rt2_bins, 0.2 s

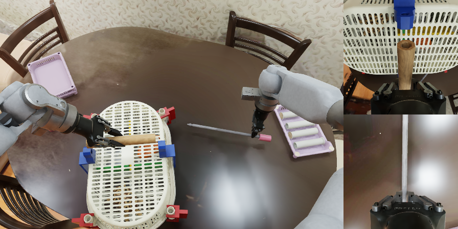R 445 -489 62, -13 5 -99, 86 -50 -14, 12. L 462 10 279, -14 -62 -77, 98 -21 0, 28. Camera 66 -25 1026, 50 -16 -85, -30 -95 0

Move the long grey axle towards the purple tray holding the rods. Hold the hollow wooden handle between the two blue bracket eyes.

0 128 128 122 128 128 128 255 128 128 128 128 128 128 255
